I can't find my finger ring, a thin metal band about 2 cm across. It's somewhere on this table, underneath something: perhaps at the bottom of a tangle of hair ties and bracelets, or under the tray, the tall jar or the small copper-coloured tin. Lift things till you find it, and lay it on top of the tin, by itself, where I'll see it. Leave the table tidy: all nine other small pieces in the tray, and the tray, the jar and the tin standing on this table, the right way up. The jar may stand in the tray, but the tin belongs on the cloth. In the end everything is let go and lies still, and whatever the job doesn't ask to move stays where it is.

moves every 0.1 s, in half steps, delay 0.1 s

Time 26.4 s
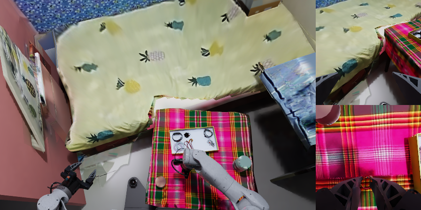C564 R525824308488599498501502600018e593757261 L410777304533559574591502458079e433750191

R376486465507436502500e448478581
R393490459508436498500e449472577
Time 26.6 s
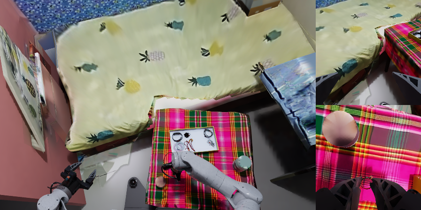C564 R512823304487599497478500598018e588755269 L410777304533559574591502458079e433750191

R419496458509438494500e452466572
R440502459508442492500e455462565
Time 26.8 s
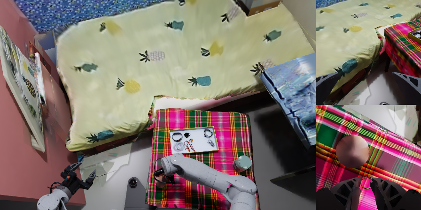C564 R503822299489599497457498590018e583752276 L410777304533559574591502458079e433750191

R465508466508448490500e461462557
R481512472508456490500e465462548
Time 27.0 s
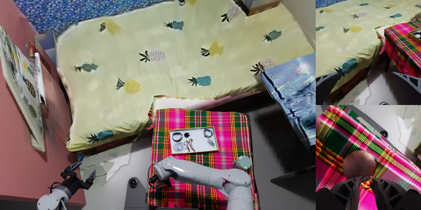C564 R499823295493600497441498581018e579748281 L410777304533559574591502458079e433750191

R493512481508464490500e471466538
R501510489506474490500e476474529
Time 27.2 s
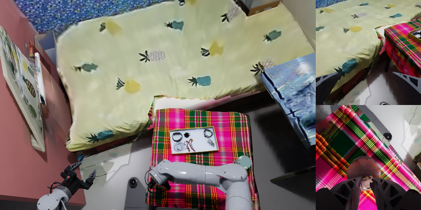C564 R499824293497600499431499572018e576745285 L410777304533559574591502458079e433750191

R503506495502486493500e485484516
R500502500501494498500e493494506
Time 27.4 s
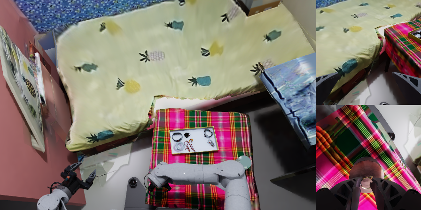C564 R499825292500600500427500568018e575743287 L410777304533559574591502458079e433750191

hold
hold
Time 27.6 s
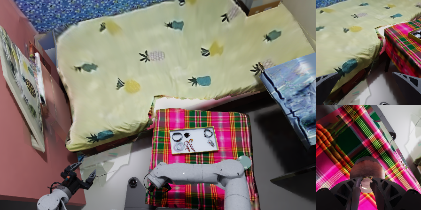C564 R499825292500600500427500568018e575743288 L410777304533559574591502458079e433750191

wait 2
R498506499
R497514497
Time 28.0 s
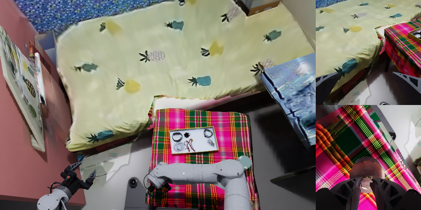C564 R499825292500600500426500568018e574743288 L410777304533559574591502458079e433750191

R499518496
R499520496
